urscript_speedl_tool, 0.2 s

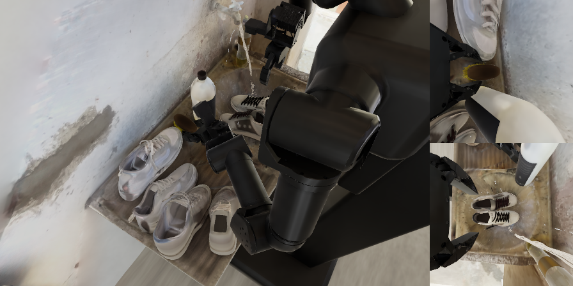R 211 725 734, 0 100 0, 57 0 82, 102. L -101 858 594, -56 61 56, 70 -1 72, 59. Camera 887, 0 85 52, 100 0 0

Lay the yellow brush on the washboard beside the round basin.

speedl(in_tool([0.000, 0.000, 0.000, 0.00, 0.00, 0.00]), a=5) # right
rq_move(0) # right
speedl(in_tool([0.001, 0.000, 0.036, 0.00, 0.00, 0.00]), a=5) # left
rq_move(117) # left
